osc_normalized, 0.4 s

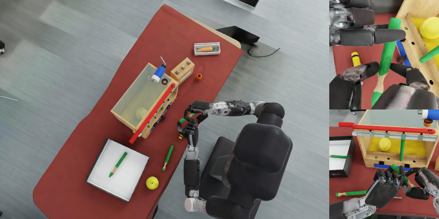R 330 -93 128, 52 60 -61, 85 -42 30, 16, tips 19 18 141, 20 60 144, 4 36 87, -12 31 84, -31 30 83. L 347 -63 170, 85 -52 8, -45 -62 64, 31, tips 14 18 140, 13 72 146, 15 37 84, 30 31 80, 47 27 75. Camera 324 192 1409, 10 -21 -97, -91 -42 0

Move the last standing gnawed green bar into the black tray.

[0.000, 0.000, 0.000, 0.000, 0.000, 0.000, 0.02, 0.000, -0.013, 0.002, 0.002, 0.014, 0.004, 0.000, 0.000, 0.000, 0.000, 0.000, 0.000, 0.000, 0.000, 0.000, 0.001, 0.000, -0.003, 0.005, -0.002, -0.001, 1.00, 0.000, 0.041, -0.007, -0.003, -0.056, -0.014, 0.000, 0.000, 0.000, 0.000, 0.000, 0.000, 0.000, 0.000, 0.000]
